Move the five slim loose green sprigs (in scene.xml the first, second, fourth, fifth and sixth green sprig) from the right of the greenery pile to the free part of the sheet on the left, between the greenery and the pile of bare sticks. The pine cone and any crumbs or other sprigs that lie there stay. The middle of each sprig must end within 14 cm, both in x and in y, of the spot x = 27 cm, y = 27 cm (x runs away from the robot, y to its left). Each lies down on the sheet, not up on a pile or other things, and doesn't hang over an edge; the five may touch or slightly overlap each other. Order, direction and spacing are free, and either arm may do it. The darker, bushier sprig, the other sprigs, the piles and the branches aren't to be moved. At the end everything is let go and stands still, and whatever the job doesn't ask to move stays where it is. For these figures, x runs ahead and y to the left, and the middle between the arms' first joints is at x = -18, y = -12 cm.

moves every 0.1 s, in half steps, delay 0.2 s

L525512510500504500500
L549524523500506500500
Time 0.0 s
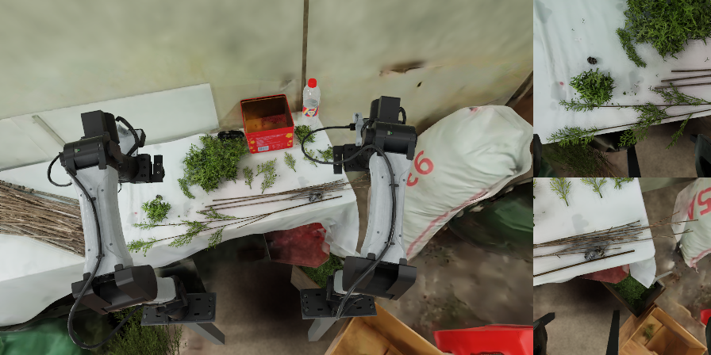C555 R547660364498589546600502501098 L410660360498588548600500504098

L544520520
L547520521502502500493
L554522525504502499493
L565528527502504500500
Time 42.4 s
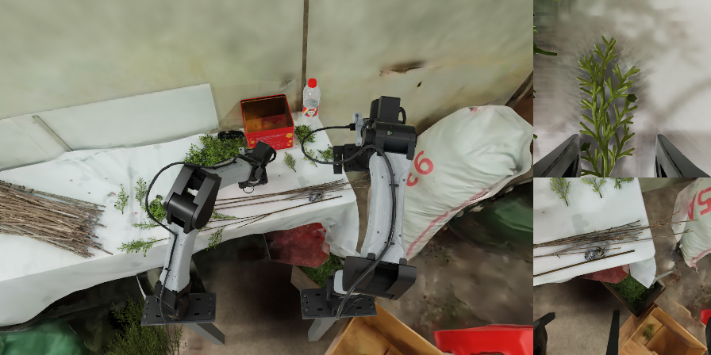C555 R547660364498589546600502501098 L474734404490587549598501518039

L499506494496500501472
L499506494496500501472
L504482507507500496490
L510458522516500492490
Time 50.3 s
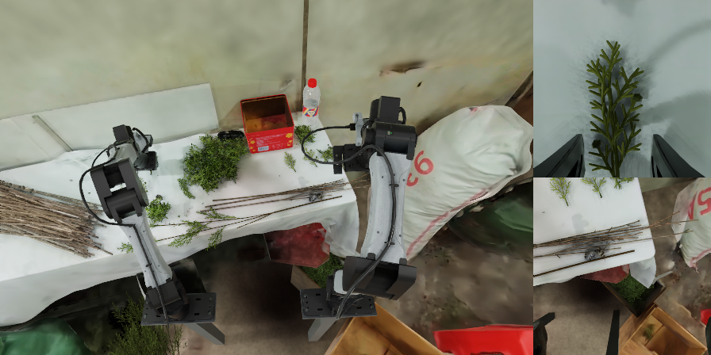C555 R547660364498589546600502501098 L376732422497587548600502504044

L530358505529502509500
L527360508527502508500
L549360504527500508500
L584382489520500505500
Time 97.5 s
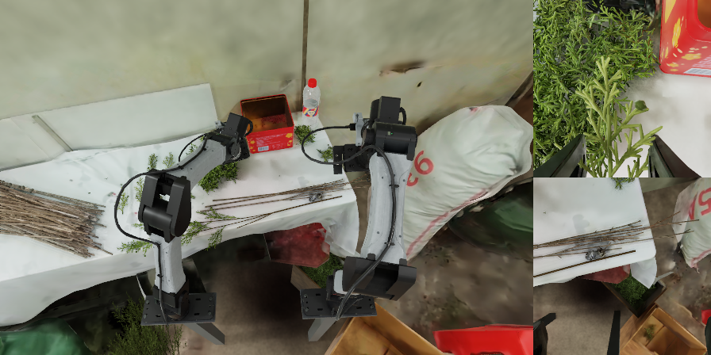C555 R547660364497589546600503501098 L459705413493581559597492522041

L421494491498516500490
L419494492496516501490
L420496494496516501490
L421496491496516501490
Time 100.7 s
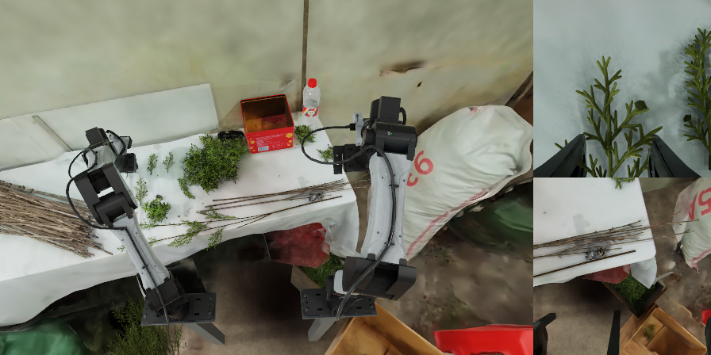C555 R547660364497589546600503501098 L359727417494587549600504505041

L511540487496506491500
L511538487496506493500
L511538487496506493500
L503506497506504499500
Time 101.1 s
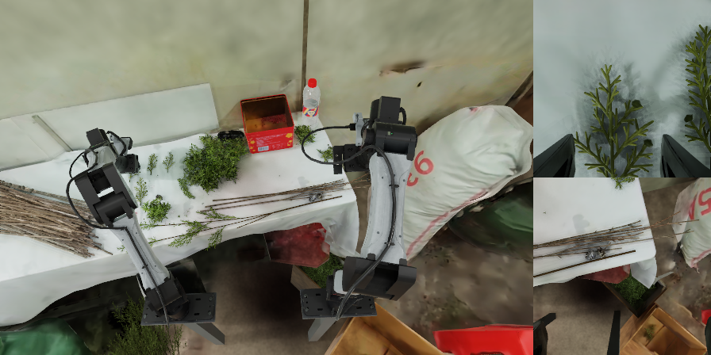C555 R547660364497589546600503501098 L360728417495587549600503505055

L496468509518502506500
L495418505523502509500
L500374492525502510500
L505338472523500511510
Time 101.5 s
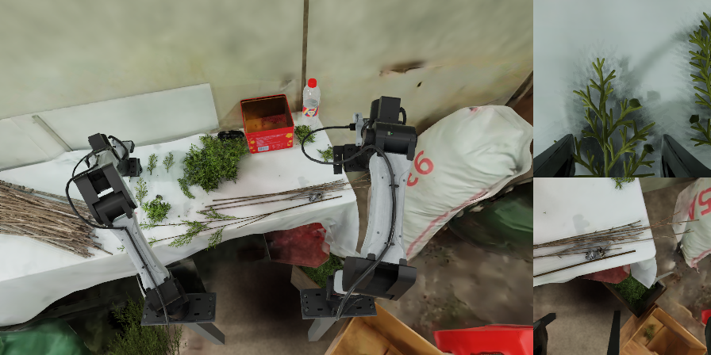C555 R547660364497589546600503501098 L360733417497586551600502503055

L501354481521500511510
L507368463514500507505
L518392440502502500512
L523394420495502495512
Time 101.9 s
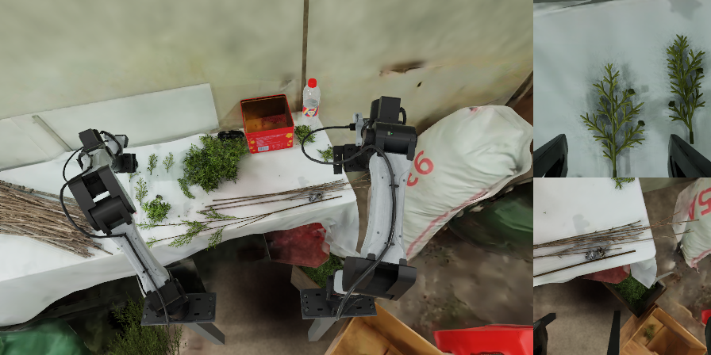C555 R547660364497589546600503501098 L361718413494582557600505503065

L519374423498502499516
L518364425500502500511
L518364432507502502514
L511360439514502507509
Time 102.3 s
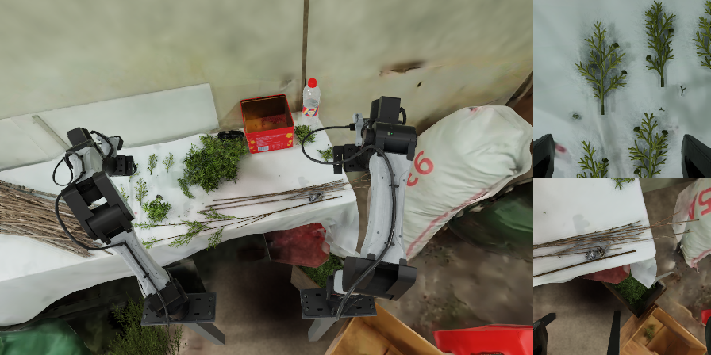C555 R547660364497589546600503501098 L365708399500588548600498503084

L510374452517502510507
L510390460517502510500
L509422477513502509500
L507446488510502506500
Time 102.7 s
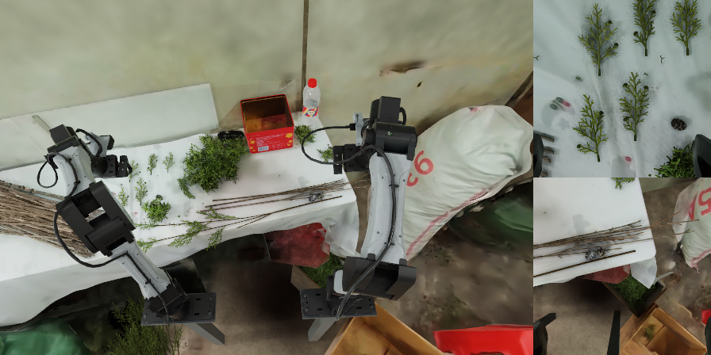C555 R547660364497589546600503501098 L367694389501588548600497504097

L507460494507502504500
L507462494507502504500
L505460495507500504500
L505460495507500504500
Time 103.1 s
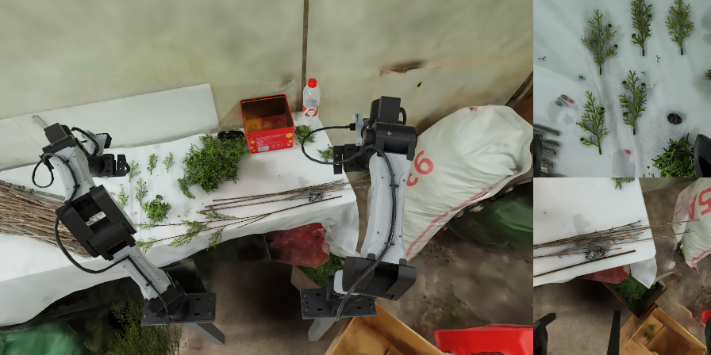C555 R547660364497589546600503501098 L367691387501587550600498503097

L503462497508500506500
L500466500507500504500
L498480500
L499492502
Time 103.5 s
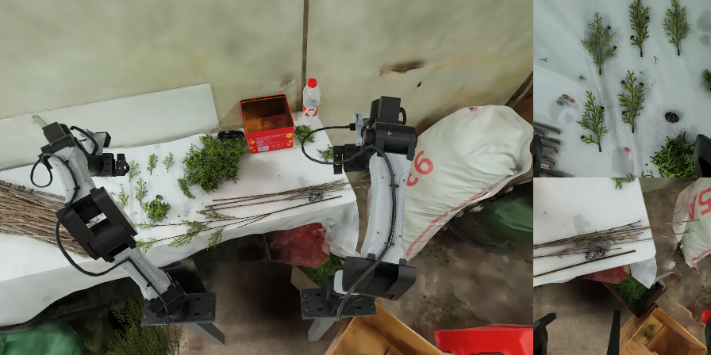C555 R547660364497589546600503501098 L368687386499586552600499502097

hold
hold
hold
hold
hold
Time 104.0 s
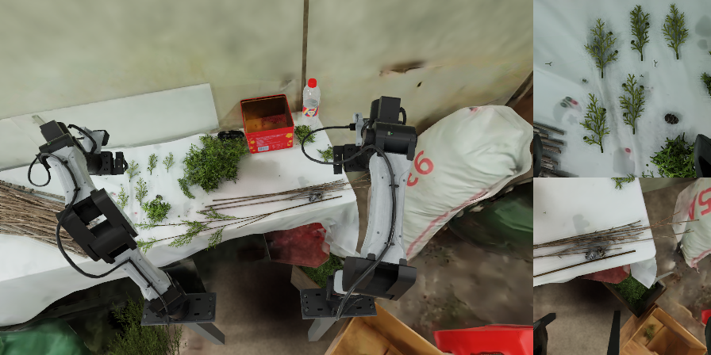C555 R547660364497589546600503501098 L368686386499585553600499503097

hold
hold
hold
hold
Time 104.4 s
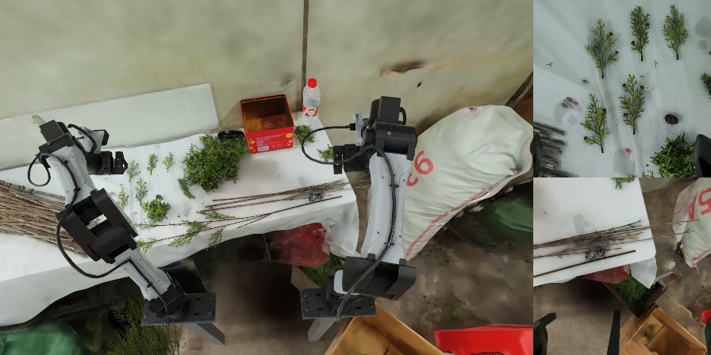C555 R547660364497589546600503501098 L368686386499585553600499503097

hold
hold
hold
hold
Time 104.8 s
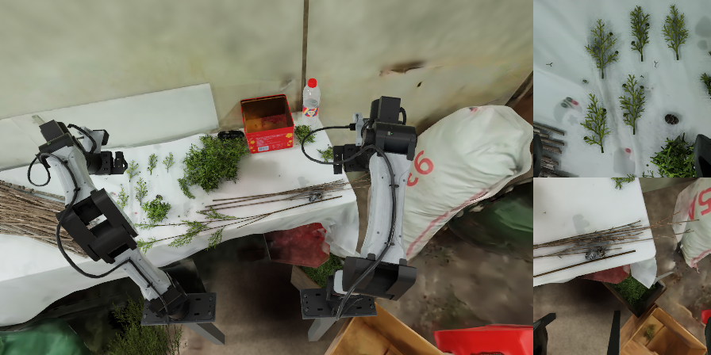C555 R547660364497589546600503501098 L368686386499585553600499503097

hold
hold
hold
hold
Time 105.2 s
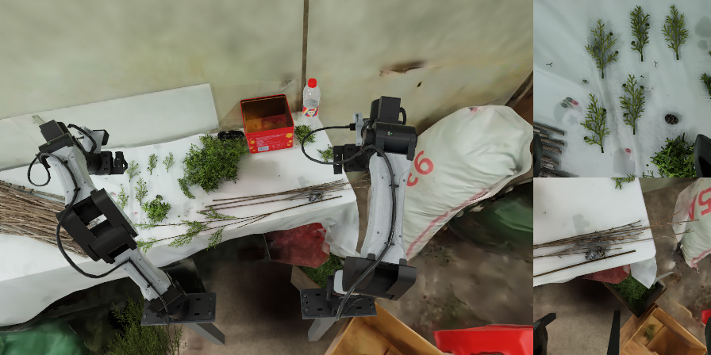C555 R547660364497589546600503501098 L368686386499585553600499503097

done
